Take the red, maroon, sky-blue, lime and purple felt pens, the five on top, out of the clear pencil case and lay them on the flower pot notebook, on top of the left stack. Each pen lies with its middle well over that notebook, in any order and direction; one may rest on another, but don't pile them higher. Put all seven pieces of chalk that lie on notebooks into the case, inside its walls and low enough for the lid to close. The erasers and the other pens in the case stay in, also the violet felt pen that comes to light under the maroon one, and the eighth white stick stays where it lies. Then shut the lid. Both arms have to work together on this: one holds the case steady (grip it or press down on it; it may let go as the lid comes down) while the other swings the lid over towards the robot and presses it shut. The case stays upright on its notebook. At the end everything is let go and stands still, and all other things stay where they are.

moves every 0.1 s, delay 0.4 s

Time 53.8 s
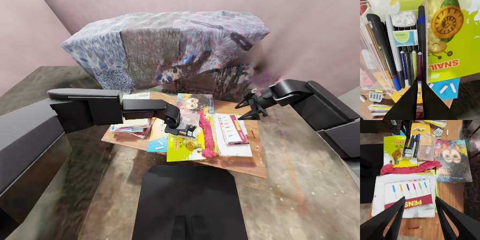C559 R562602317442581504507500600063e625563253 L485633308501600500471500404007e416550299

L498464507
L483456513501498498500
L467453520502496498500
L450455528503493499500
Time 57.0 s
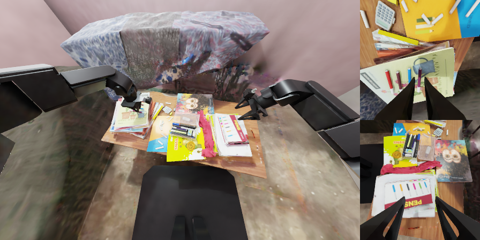C559 R565605321442581505508500600063e628566256 L441617337498600501483500401018e395533294

L571507463498507497500e532527516
L569508465498506496500
L567504470499506496500
L554508474499504497500
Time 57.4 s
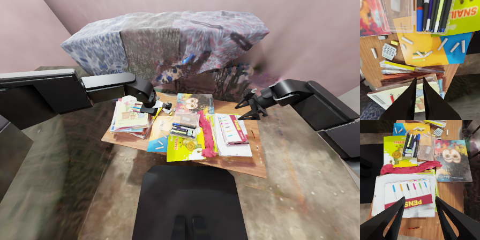C559 R565605321442581505508500600063e628566256 L463618329497600502481501402013e402538299

L542512476498504498500
L523514484499502498500e521505508
L511515494e513499506
L500512499
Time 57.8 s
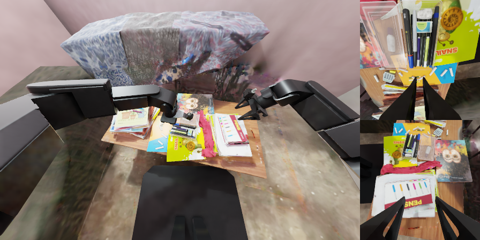C559 R565605321442581505508500600063e628566256 L490623317499600501476501403013e416548305

L502505505
L503505505
L502506503
L502503502
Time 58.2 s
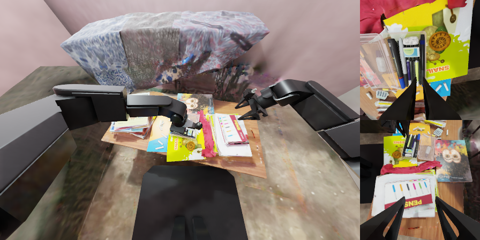C559 R565605321442581505508500600063e628566256 L495630310500600499473499404013e423552306

L502501499e504498503
L503500499e504497503
L503498500
L504495503
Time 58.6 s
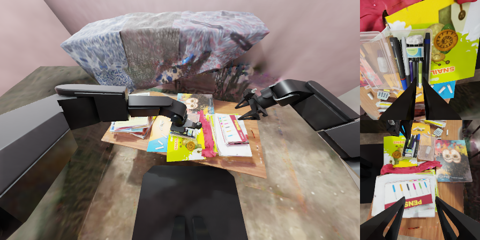C559 R565605321442581505508500600063e628566256 L495631312501600500474501404013e424552307

L503495503
L503495504
L502496503
L502497502
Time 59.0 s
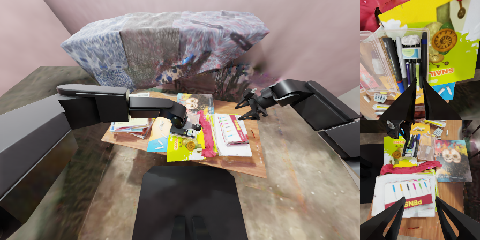C559 R565605321442581505508500600063e628566256 L495633311500600499473499404013e424552307

hold
hold
hold
hold
hold
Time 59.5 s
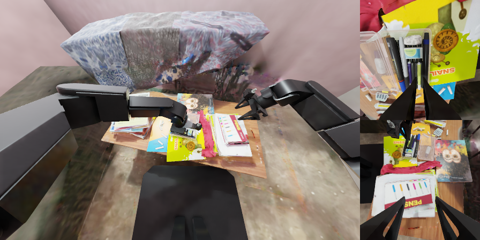C559 R565605321442581505508500600063e628566256 L496632312500600500473500404013e425552307

L500504497
L500507495499501500500
L500509496
L500510497
L498509499
L496509499
L497508497
L497508497
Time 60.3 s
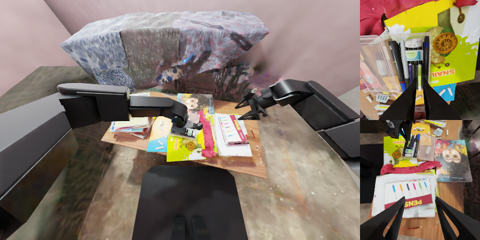C559 R565605321442581505508500600063e628566256 L497632312502600500473501404013e425552307

L497507497
L496507497
L497506496
L498504497
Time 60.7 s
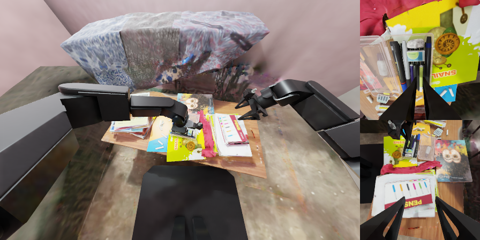C559 R565605321442581505508500600063e628566256 L497633312502600500473501404013e426552307

L499502499
hold
hold
hold
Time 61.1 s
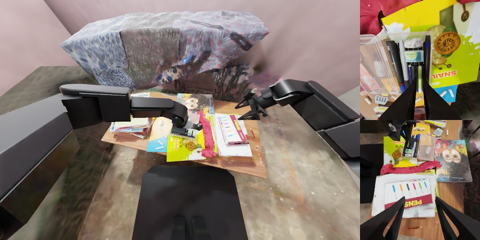C559 R565605321442581505508500600063e628566256 L497634311501600499473500404013e426552307

hold
L500503499
L500505499
L501505499
L502504500
L502502500
L501502500
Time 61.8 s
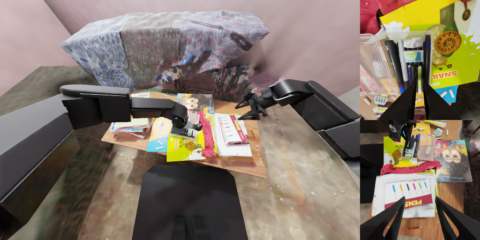C559 R565605321442581505508500600063e628566256 L496635311501600500473500404013e426553307

hold
hold
L501501500500499500494
L501501500500499501494
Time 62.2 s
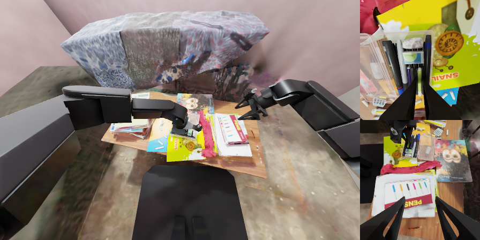C559 R565605321442581505508500600063e628566256 L497636312501600500473500404013e426554307

hold
hold
hold
hold
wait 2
